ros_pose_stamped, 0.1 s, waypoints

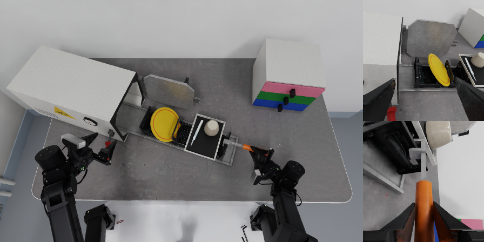R 273 -291 105, 82 48 -32, 38 -3 93, 22. L 254 267 282, 80 -44 -40, -41 -90 18, 77. Camera -3 3 982, 42 0 -91, 0 -100 0
right_pose: {position: {x: 0.2730, y: -0.2907, z: 0.1047}, orientation: {x: 0.475, y: 0.658, z: 0.536, w: 0.233}}
right_gripper: {position: 0.0219}
left_pose: {position: {x: 0.2538, y: 0.2669, z: 0.2824}, orientation: {x: 0.827, y: -0.129, z: 0.513, w: 0.188}}
left_gripper: {position: 0.0770}

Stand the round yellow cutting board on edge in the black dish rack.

right_pose: {position: {x: 0.2730, y: -0.2906, z: 0.1048}, orientation: {x: 0.481, y: 0.659, z: 0.531, w: 0.230}}
right_gripper: {position: 0.0000}
left_pose: {position: {x: 0.2481, y: 0.2683, z: 0.2867}, orientation: {x: 0.826, y: -0.151, z: 0.513, w: 0.179}}
left_gripper: {position: 0.0789}
